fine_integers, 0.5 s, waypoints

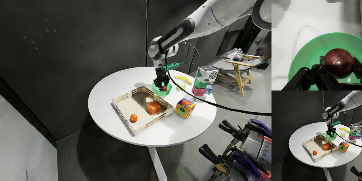R 662 -17 64, -34 3 -94, 5 100 1, 50. Camera 277 484 476, 69 -45 -57, -57 -82 -4
66180,-1666,6439,-598,-27882,-287,5045

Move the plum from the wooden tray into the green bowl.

67084,-1900,4375,-700,-27941,-85,1060
